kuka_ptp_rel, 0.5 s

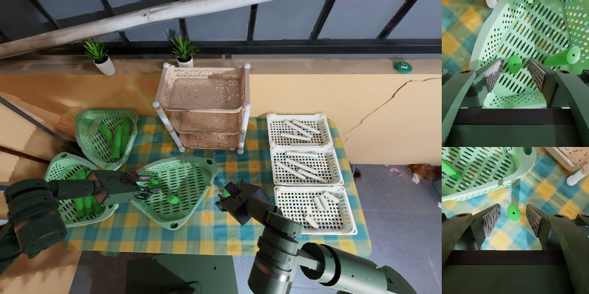R joints 127 -61 39 118 38 -92 -150, 469 -287 70, 36 23 -90, 52 -85 0, 47. L joints -123 -116 142 -73 -11 90 -6, 542 -23 68, 21 -30 -93, -81 -59 1, 49. Torso joints 74. Base. Camera 353 -271 700, 42 -3 -91, -16 -99 -4

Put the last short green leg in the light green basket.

R: PTP_REL {A1 0.82, A2 2.54, A3 -3.07, A4 -0.14, A5 0.66, A6 3.19, A7 1.68}
R: GRIP(46.9)
L: PTP_REL {A1 -3.94, A2 2.05, A3 -2.01, A4 -12.92, A5 -3.96, A6 13.62, A7 -1.65}
L: GRIP(49.1)
